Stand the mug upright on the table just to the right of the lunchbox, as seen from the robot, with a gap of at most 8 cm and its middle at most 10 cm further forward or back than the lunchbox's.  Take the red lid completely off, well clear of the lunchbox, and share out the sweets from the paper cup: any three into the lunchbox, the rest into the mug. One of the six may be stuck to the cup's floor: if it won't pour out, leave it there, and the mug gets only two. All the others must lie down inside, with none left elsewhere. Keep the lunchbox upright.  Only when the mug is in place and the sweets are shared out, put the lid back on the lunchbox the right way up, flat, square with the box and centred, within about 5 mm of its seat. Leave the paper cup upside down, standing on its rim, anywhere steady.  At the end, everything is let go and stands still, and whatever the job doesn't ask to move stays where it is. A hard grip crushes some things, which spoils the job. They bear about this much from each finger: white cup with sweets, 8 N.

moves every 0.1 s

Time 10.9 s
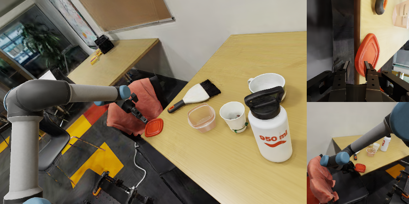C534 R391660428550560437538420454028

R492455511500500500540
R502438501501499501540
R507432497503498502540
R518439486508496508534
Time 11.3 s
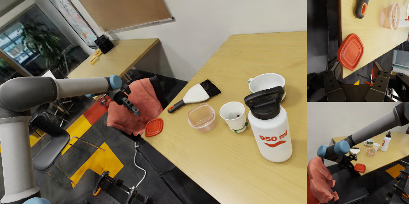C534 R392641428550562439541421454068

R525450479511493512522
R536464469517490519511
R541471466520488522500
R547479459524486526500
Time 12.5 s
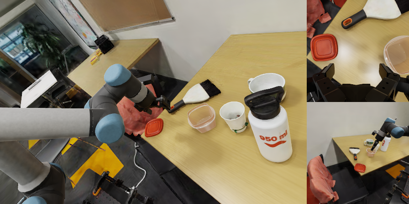C534 R437624390502596527596505474085

R546500458529474497500
R546502459530474496500
R545502459529474496500
R542502466532478498500
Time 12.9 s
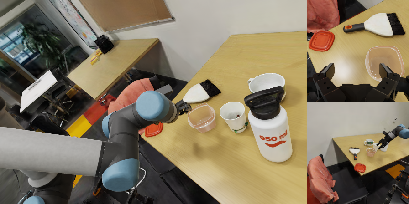C534 R455624374488577563599505513085

R537503473533482499500
R530504485536492503500
R526504492537499505500
R526504496536508507500
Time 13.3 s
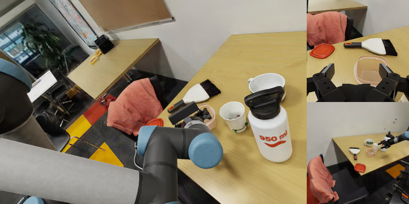C534 R464626370478547586597501525085

R529504495535513506500
R533505493530520503500
R536506491526525501500
R543507488515531499500
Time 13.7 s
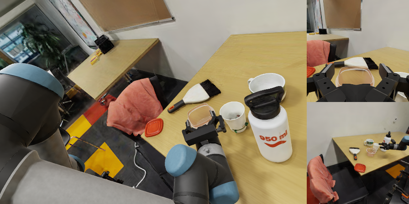C534 R477628367501506600600500499085

R540506489510528499500
R531504490504522500500
R519502493500513500500
R524504490494515501500
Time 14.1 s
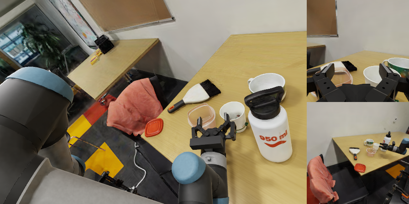C534 R487630365526500596596501474085

R534505487490520503500
R536506487490520503500
R526505490492513503500
R511501496497505501500
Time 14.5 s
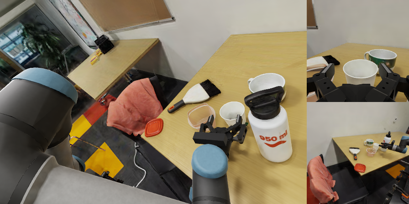C534 R498632361545511589589501455085

R505499498
hold
R500497500
R500497500
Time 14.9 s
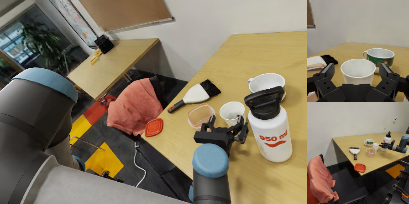C534 R498632361546512588589501454085

R500498500
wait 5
R501505501
R501510503
R503523506
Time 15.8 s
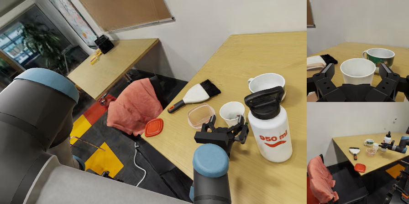C534 R499634361546511588589500454085

R504532508
R506538510
R507536512
R510528517
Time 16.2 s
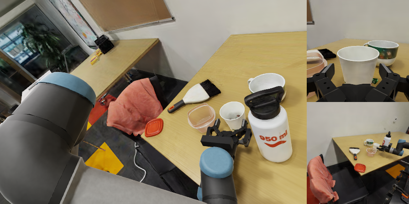C534 R500644364546511588589500454085

R511522520
R511513520
R509510517
R507506513
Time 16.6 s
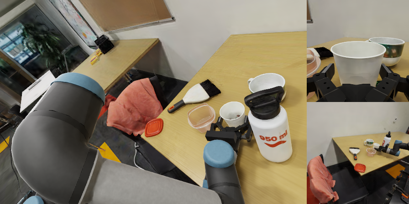C534 R504649372546511588589500454085

R506505511
R504503507
R503503505
R501503501
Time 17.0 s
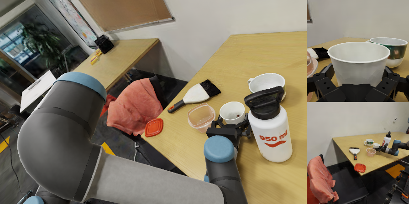C534 R505649374546511588589500454085

R501503501
R501503500
R501503500
R501502499
hold
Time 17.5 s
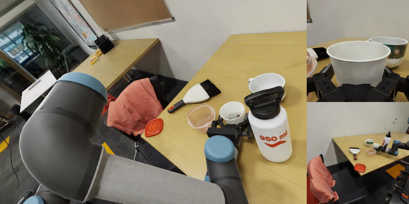C534 R506650375546511588589500454085

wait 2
R500501500500500500491
R500500500500500500491
R500500500500500500491
hold
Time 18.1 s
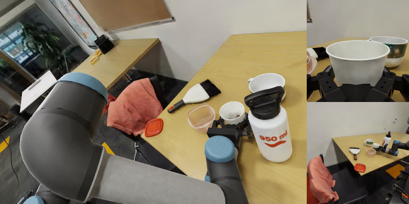C534 R506650375546512588589500454076

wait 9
R500499500
R500490500
R500481500
R500473500
R500473500
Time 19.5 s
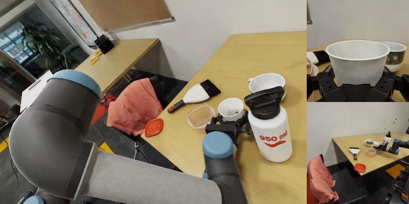C534 R506645375546511588589500454076

R499479500
R499485500
R498493500
R499497500
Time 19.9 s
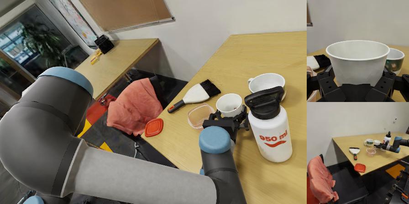C534 R506639375546511588589500454076

hold
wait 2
R499493500
R499486500
R500469500
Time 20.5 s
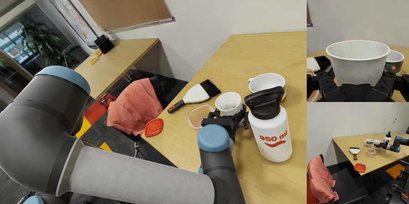C534 R506636375546511588589500454076

R500458500
R500448500
R499447500
R500446500
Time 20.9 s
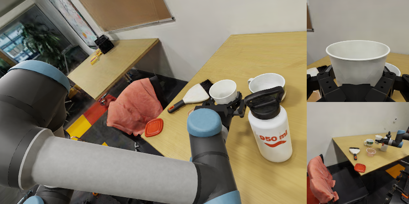C534 R505619375546512588589501454076

R500445500
R501445500
R500444500
R500446500500499499500
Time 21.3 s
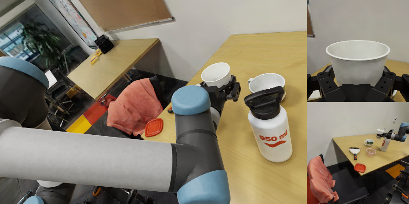C534 R505599375546512588589501454076

R498447501501498499500
R489460507504490497500
R480471512508483496500
R473484516509474497500
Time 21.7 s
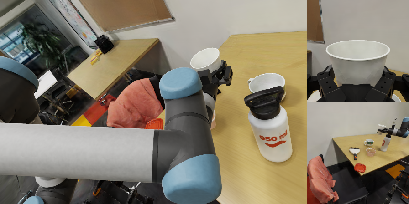C534 R502587377537506593593500463076

R471489517507470498500
R472493516501468500500
R473495515497468500500
R477497513489471500500
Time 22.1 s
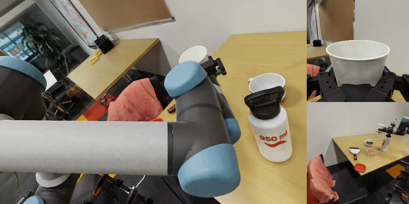C534 R493583382500501600600499500076

R478498513483473499500
R482497511481479497500
R484497509480482495500
R487498507479487494500
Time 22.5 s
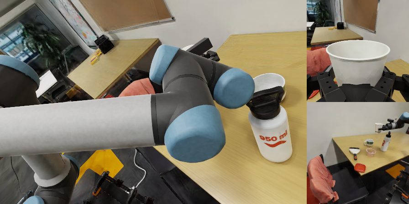C534 R486582386471526592595500530076

R489498507479489493500
R491497506480493493500
R492497506480495492500
R494497504479498492500
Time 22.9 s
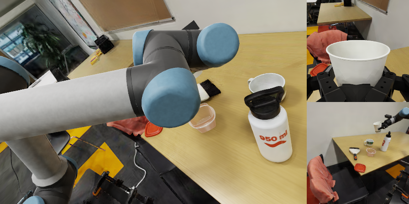C534 R483581388467551580592500538076

R495499504479500492500
R505505501480501492500
R514511499481501493500
R533522493482500493500
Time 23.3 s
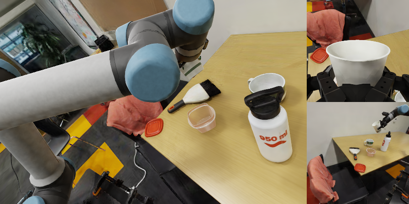C534 R486583388474571565593500537076

R545529490483500494500
R555535488484500494500
R556537488483500494500
R556538488484500494500
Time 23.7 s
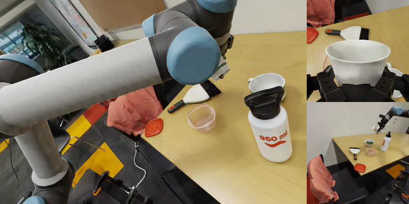C534 R505594384481585549593500537076

R555540488484499494500
R554542489485500494500
R553543489484500494500
R552544489485500494500
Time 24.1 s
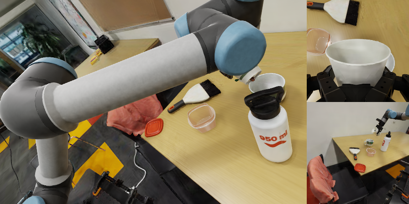C534 R522606380487593535593500537076

R552545489485499495500
R550545489485500495500
R549545490485500495500
R538543494485500495500
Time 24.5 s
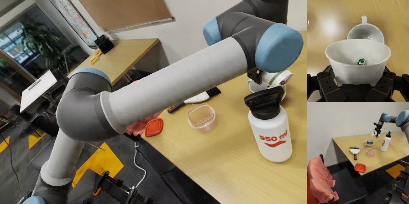C534 R541621376494598517593500537076

R528541498485499495500
R512534502487500496500
R504528505489500496500
R498519505493500497500
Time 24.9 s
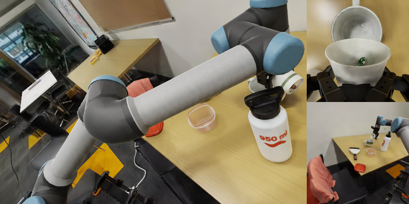C534 R548633376500600500593500537076

R497515504494500498500
R498510502497500500500
R499505502
R499504501
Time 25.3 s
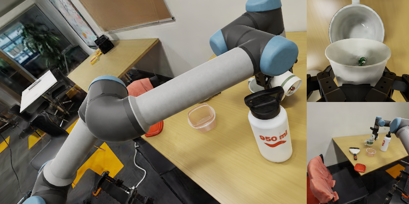C534 R548636376501600497593500537076

R499503500
R499503500
hold
R499502500
R499502500
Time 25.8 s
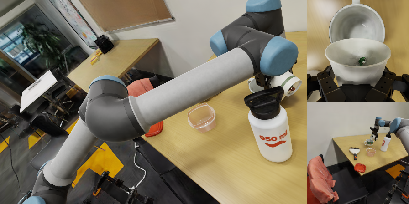C534 R548636376501600497593500537076

hold
hold
hold
R500499497495500498500
R501498493491500496500
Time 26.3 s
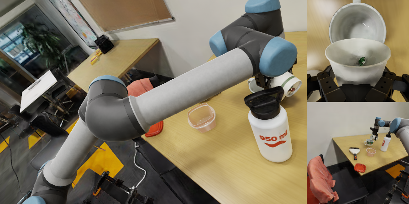C534 R547637376501600495593501537076

R500495495487500495500
R500493499487500494500
R499491503487500494500
R499493503487500495500
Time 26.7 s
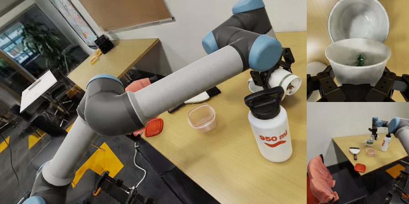C534 R547635375509597477593500537076

R496493512492500497500
R492497522497500498500
R497500508
R505500488
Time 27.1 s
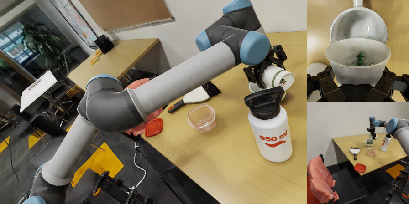C534 R546635379511595472593500538076

R507498482
R504497492
R501496499
R501496500
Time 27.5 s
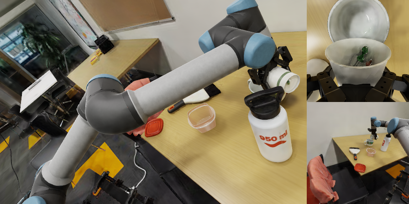C534 R547634376511595472593500538076

R500498500
R501497500
R501498500
R500498500
hold
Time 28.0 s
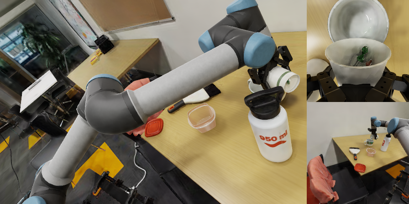C534 R547634376511595473593500537076

hold
hold
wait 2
R497500509498500500500
R493500520496500499500
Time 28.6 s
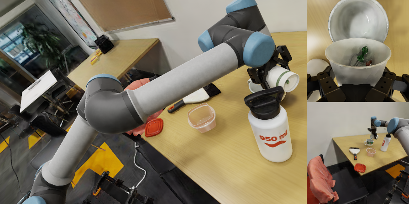C534 R547633377511595472593500537076

R497501508496500499500
R504502488
R506503482
R503501491
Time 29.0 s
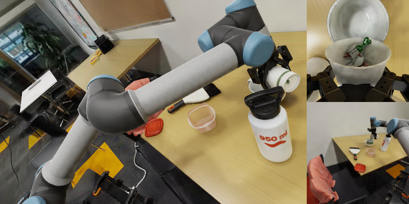C534 R547634376512595470593500537076

hold
hold
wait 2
R496500510
R492500521
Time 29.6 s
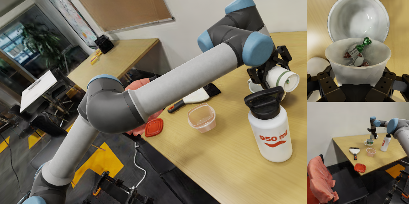C534 R547634377512594469593500537076

R497500508
R504502488
R506503482
R503501492
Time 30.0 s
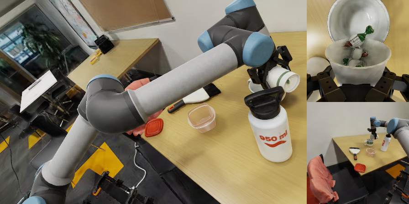C534 R547634375512594469593500537076

hold
hold
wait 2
R496501510
R492501521499500500500
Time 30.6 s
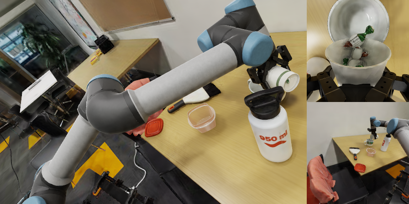C534 R547633377512594469593500537076

R497501509
R505502489
R506503482
R503501492
